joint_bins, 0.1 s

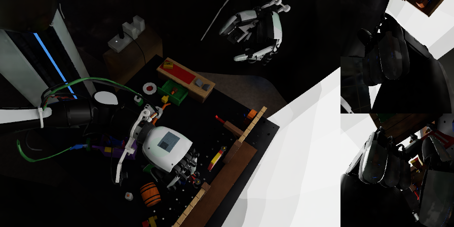R joints -24 -83 67 -113 -59 37, 564 -88 93, 44 29 -85, -89 -2 -46, 0, tips 39 84 66, 39 59 69, 24 75 5, 40 72 -8, 55 71 -20. L joints 26 -69 127 77 -69 -104, 498 215 242, -38 -89 27, 85 -45 -28, 53, tips 16 -111 82, 17 -33 85, 14 -73 18, 31 -74 7, 48 -74 -3. Camera 628 -214 665, -28 38 -88, 80 59 0

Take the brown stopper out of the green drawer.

128 127 128 128 127 128 0 128 128 128 128 128 128 128 128 128 128 128 128 128 128 128 120 132 124 139 128 138 157 128 128 128 128 128 128 128 128 128 128 128 128 128 128 128
